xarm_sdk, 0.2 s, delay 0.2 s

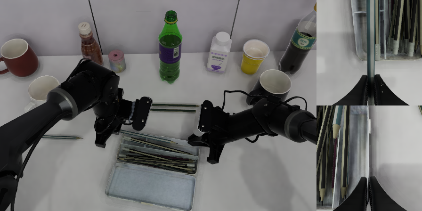R 342 -80 33, 12 65 -75, 98 -19 0, 2. L 358 115 68, 8 -1 -100, -97 24 -8, 6. Camera 5 1 713, 55 1 -84, 0 -100 -1
right.set_servo_cartesian([341.8, -80.5, 32.9, -179.6, -41.5, 78.7])
right.set_gripper_position(16)
left.set_servo_cartesian([358.1, 114.6, 67.9, -175.1, 0.6, -104.1])
left.set_gripper_position(50)

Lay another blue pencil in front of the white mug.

right.set_servo_cartesian([341.9, -80.4, 32.9, -179.6, -41.4, 78.6])
right.set_gripper_position(4)
left.set_servo_cartesian([357.0, 184.3, 65.2, -173.0, 0.9, -100.4])
left.set_gripper_position(5)
